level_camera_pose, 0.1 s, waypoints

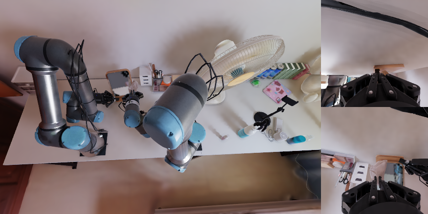R -159 816 480, -14 55 82, -97 8 -22, 9. L -288 927 484, 83 51 23, -27 -1 96, 0. Camera 950, 2 91 42, 100 -2 0
R460704370486555582403508478009 L428732371583551523473499596000

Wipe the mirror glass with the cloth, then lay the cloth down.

R470694359505574567408529475000 L428732371582552523473500596000
